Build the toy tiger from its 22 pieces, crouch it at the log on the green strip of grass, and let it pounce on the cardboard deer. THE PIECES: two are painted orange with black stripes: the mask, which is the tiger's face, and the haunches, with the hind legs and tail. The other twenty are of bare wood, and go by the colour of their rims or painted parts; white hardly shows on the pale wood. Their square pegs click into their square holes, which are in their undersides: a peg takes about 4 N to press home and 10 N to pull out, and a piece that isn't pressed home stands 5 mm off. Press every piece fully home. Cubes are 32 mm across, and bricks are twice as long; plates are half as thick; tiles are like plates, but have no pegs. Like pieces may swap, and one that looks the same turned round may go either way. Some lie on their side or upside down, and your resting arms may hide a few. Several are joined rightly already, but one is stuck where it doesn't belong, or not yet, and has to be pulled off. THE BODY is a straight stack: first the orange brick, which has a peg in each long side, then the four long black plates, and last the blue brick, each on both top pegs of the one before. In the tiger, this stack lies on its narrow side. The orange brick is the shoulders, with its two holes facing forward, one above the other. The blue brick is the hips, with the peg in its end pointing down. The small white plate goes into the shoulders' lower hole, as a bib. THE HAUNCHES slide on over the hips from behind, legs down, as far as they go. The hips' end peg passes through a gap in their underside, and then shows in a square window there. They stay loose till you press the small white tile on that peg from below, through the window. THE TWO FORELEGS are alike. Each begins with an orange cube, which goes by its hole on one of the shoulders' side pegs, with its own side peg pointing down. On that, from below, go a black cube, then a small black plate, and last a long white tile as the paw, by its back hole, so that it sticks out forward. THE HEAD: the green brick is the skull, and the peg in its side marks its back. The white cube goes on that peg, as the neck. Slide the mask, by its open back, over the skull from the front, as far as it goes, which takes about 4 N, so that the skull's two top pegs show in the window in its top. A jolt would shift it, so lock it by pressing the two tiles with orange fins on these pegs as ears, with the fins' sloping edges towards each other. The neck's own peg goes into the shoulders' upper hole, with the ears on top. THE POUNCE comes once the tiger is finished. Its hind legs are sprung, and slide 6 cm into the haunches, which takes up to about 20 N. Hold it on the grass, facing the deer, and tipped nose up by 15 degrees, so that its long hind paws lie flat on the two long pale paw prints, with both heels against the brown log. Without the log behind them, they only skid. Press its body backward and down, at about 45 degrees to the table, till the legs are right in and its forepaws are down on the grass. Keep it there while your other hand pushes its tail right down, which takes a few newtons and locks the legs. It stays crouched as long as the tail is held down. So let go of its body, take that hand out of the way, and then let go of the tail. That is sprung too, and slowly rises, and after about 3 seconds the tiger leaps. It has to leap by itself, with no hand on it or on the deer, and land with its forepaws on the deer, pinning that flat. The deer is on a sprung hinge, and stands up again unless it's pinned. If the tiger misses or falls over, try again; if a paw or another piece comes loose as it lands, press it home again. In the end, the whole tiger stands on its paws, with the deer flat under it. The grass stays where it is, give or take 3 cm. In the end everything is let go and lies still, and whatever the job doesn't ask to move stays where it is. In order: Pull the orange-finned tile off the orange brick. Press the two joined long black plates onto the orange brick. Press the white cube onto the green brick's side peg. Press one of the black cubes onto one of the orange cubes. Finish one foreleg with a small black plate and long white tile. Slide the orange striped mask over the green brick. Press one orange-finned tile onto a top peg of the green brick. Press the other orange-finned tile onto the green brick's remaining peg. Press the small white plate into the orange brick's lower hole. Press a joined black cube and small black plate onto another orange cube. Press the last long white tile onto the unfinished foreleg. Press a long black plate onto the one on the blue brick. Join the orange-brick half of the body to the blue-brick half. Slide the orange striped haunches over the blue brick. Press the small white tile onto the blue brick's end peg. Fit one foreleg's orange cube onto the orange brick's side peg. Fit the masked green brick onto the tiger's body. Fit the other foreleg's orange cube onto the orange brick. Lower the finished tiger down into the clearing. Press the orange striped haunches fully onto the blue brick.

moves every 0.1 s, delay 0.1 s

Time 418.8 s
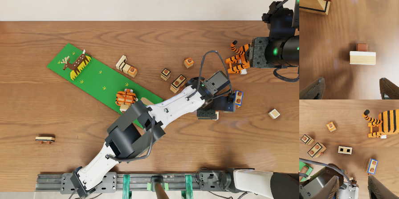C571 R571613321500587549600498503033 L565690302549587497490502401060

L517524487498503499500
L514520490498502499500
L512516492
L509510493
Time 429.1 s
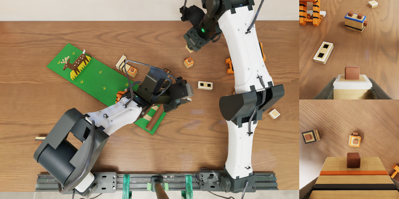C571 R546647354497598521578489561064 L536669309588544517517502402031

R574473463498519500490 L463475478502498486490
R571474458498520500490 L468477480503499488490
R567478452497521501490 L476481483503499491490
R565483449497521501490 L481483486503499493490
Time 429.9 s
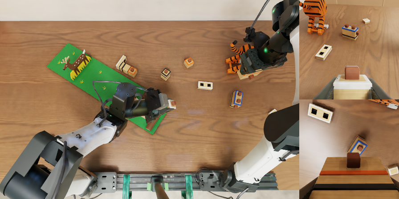C571 R590648325501600498597499526064 L521664300594528520520501402031

R517510477502509499490 L495489499503499498490
R511512483502507499490 L495489499503499498490
R508506488504506499490 L495489500503499498490
R507500490504505499490 L495489500503499498490
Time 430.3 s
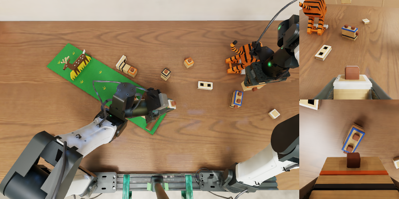C571 R594657319500600495598501519064 L521663300594528519520500402031

R498492494506510502490 L495488500504499498490
R489487497507515505490 L496488500504499498490
R472484499507525512490 L496488500504499498490
R458483500506533517490 L496488500504499498490
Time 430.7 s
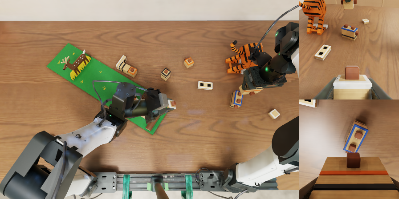C571 R593660316497600494599503511064 L521663300594528519520500402031

R445481500503540523490 L496488500504499498490
R437479500501544527490 L496488500504499498490
R434476498496547529490 L496488500504499498490
R434474495492548531490 L496488500504499498490
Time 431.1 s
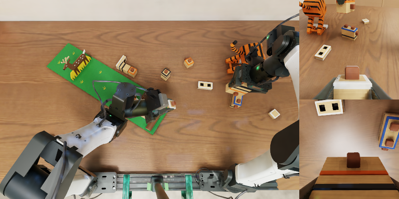C571 R579660315477597497595522476064 L521663300594528519520500402031

R435471493487547532490 L496491500503499498490
R437468491483546532490 L497496500
R439465489479543532490
R441463487476541532490
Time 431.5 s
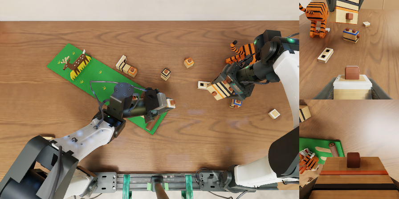C571 R560657312451587498567536435064 L520661300594526521521502402031

R447462486474537530490
R452462486473533528490
R457465486474528525490
R460469486475524523490
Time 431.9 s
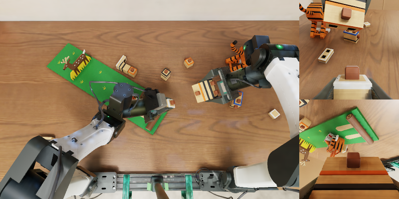C571 R543651306428570496528524407064 L520661300594526521521503402031

R467479489483517517490
R473487492490511512490
R480491493494507508490
R485491493497505506490
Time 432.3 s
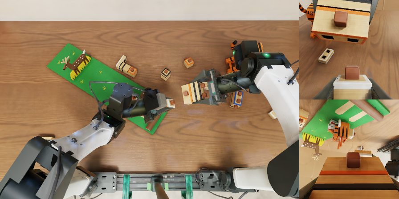C571 R534652304421561496514512402064 L520661300594526521521503402031

R490488495499504505490
R494485496500503504490
R496483497501502504490
R497483498502502504490
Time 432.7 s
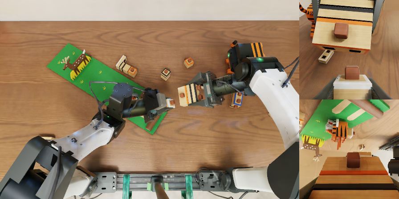C571 R532653303420561496512509401064 L520660300594525521521503402031

R497483498503501504490
R497484498503501504490
R497484498503501504490
R497484498503501504490
R497484498503501504490
R497484498503501504490
R497484498503501504490
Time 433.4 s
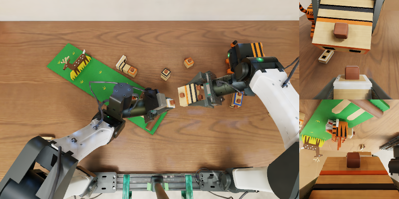C571 R532652303420560496511509401064 L520660300594525521521503402031

R497486498503501503490
R498491499
R499496500
hold
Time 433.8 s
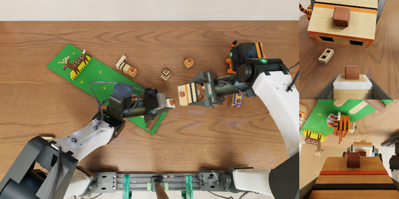C571 R532649303419558498510512401064 L520660300594525521521503402031

hold
hold
R497500500
R495502499501499500490
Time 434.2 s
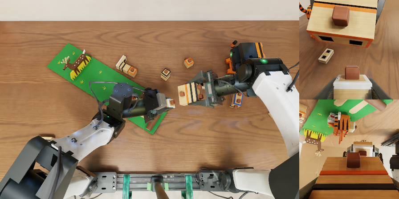C571 R532649303419558499510512401064 L520660300594525521521503402031

R493503498
R493505497501499500490
R494505497
R495506497
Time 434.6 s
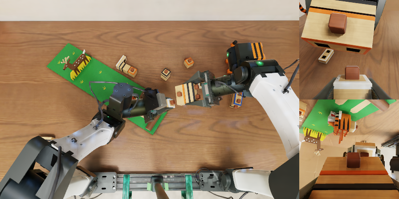C571 R529650303418558499511515402064 L520660300594525521521503402031

R495506498
R495506498
R496506497 L501499500
R497506497 L502497499501501499490
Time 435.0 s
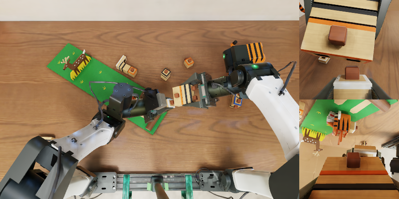C571 R527652303418557499512515402064 L520660300594525521521503402031

R498506497498500499490 L502495499
R499505497 L503494499
R499505497 L503495499
R499505498 L503495499
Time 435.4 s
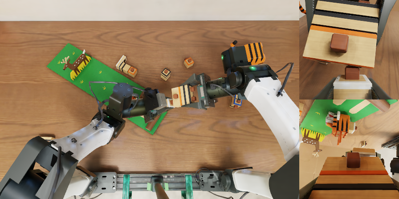C571 R527652302418557499511514402064 L520660300594525521521503402031

R499504498 L503495500
R499504498 L503495499
R499504498 L503495500
R499504498 L503495499
R499504498 L503495499
R499504498 L503495500
R500504498 L503495500
R500504498 L503494500
R500503498 L503494500
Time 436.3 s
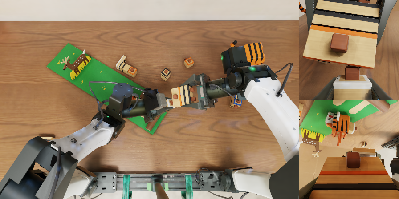C571 R527653302418558499511514402064 L520661299594526521521502402031

R500503498 L503494500502501499490
R500503499 L503494500502501499490
R500503499 L503494500502501499490
R500502499 L503493500503501499490
R500502499 L503493500503501499490
R500502499 L503494500
R500502499 L503493500
R500502499 L503494500
R500502499 L503494500
R500502499 L503493500
R500502499 L503493500
L503493500
L503493501502501499490
L503493501
R503503501498501498490 L503493500503501498490
R505503502498502497490 L503492500503501498490
R501498504499502499490 L504496496501503499490
R498493507501501501490 L505500493499504499490
R496489508503501502490 L506503489498505500490
R494484508504500504490 L506506486497506500490
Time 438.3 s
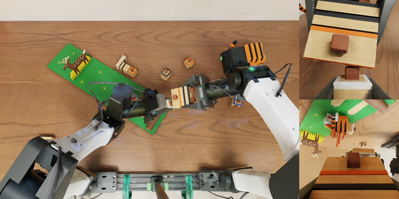C571 R526653301419558498511513401064 L520661299594526521521502402031

R492480509505500505490 L505508484496507500490
R491475511506499507490 L506510482495508500490
R492475512505498504490 L506509485496507501490
R492475513504497501490 L506509486496506501490
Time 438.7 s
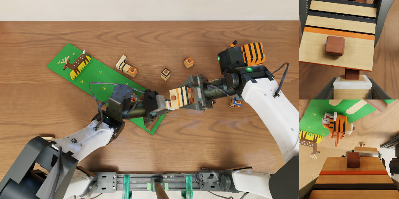C571 R525653301419559497512512401064 L520661298595525519519501402031

R490475515504495500490 L506510487496505501490
R489476516504494500490 L505510488496505501490
R490480516503494498490 L505508491497504501490
R490485515502494497490 L504506494498502501490
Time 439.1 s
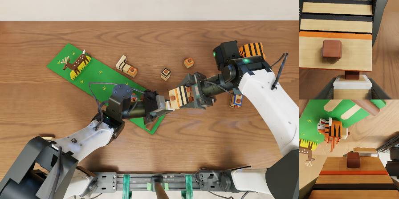C571 R525653301426566490517505402064 L520661297595524518518501402031

R495495512502496497490 L503498502501500500490
R500506508501498497490 L502490509504498499490
R500506507501499499490 L504487508505499499490
R498507506500499499490 L506483507506500498490
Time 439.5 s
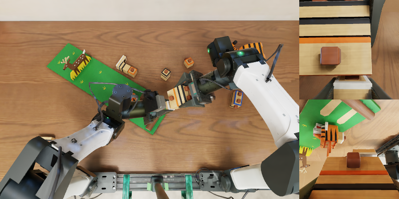C571 R524653301430570486521502402063 L520661298595525518518501402031

R496510504499498499490 L509476505508502496490
R495512502498498499490 L511468505510503494490
R495514500497498498490 L514460504513505492490
R494517498496497498490 L516452503515506491490
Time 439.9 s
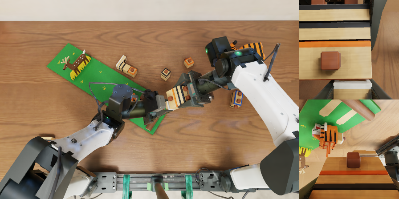C571 R523654301431570485522502403063 L520661298595525518519501402031

R494517498496497498490 L516453503514506491490
R495516497496497498490 L516453502514507491490
R498510501498499499490 L511467504510504494490
R501505504499500499490 L506481506506501497490
R503501507501501500490 L502493507503499500490
R505497510502502500490 L497504507500497502490
R506496510503502500490 L497507506499496503490
R507494511503502500490 L496510505498496503490
R506494511503502500490 L497509505498496503490
R505494511503501500490 L497509505498496503490
R505494511504501501490 L497509505498497503490
R505494511504501501490 L497509504498497503490
R505494511504501501490 L497509504498497503490
R505494511504501501490 L497509505498496503490
R505494511504501501490 L497509505498496503490
R505494511504501500490 L497509505498497503490
R505494511504501500490 L497509504498497503490
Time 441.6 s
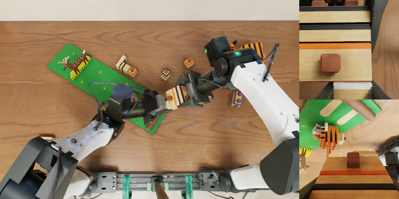C571 R523654301431571485522502403063 L520661298595525519519501402031

R505495510503501500490 L497509504498497503490
R505495510503502500490 L497509505498497503490
R505495510503502500490 L497510504498497503490
R505495510503502500529 L497509504498497503490
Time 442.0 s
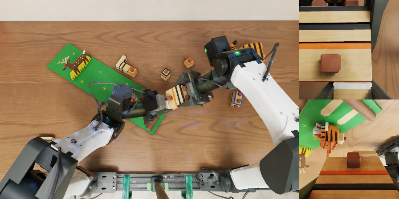C571 R523654302431571485523502403063 L520661298595525520520502402031

R505495509503502500529 L497510504498497503490
R505495509503502500523 L497509504498497503490
R503496507 L498507504499498502490
R503496506 L498507503499498502490
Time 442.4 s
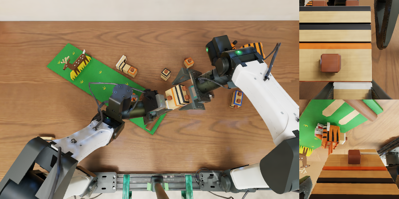C571 R524653302431571486522503403091 L520662298594526520521501402031

R503496506 L498507503499498502490
R503496506 L498507503499498502490
R503496506 L498507503
R510489507 L498507503
R516483507 L499507502
R524479515510496500500 L493505502500498504490
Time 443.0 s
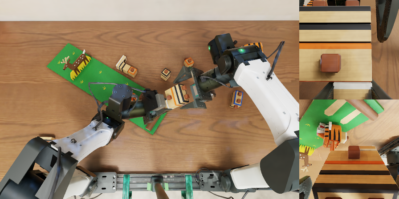C571 R525651303430571487521503402091 L519662299594527521522501402031

R527478523518491500500 L487503502501498505490
R524487534530484499500 L476496501505497507490
R518496540539478497500 L469486500510497508490
R515501542544474494468 L463483494512498510490
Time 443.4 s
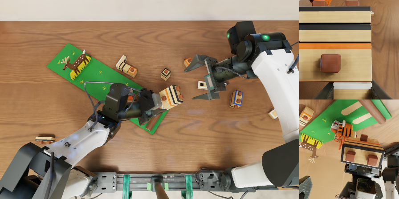C571 R533643311430572497528523407091 L513665299590536524527497404031

R515501543545473492468 L460484490513499512490
R516500544545473489485 L460486485513501512490
R516500544546473487500 L462487482514502512490
R517508546545474484500 L464488478514503512490
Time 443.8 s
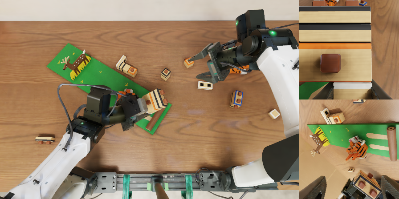C571 R538642328434573518554563444060 L496663292582549529532503405031

R518515547545474482500 L466489475514504513490
R519536543539477481500 L466492476513505516490
R519556536533479480500 L465494479513506519490
R518572525527482480500 L463492484513508523490
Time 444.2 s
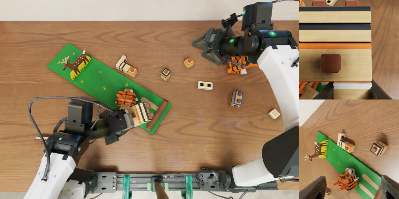C571 R543644347439567542572569495060 L483665280572563528531507405031

R517575519524484480500 L461487489514511526490
R517571511523485480500 L458491486511518530490
R517567506523486480500 L455497481507524533490
R517564499523487479500 L462516491502530532490
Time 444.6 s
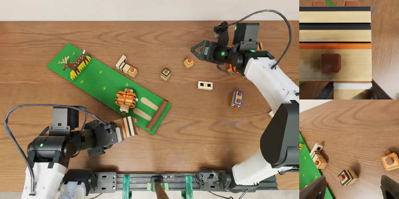C571 R547661355443563553581553524060 L471665271557579522521511403031

R516563493522488478500 L468534503498533529490
R515558487519489479500 L477545508494530524490
R514553484518491479500 L484547507493527520490
R512545483515492481500 L491543500494521514490
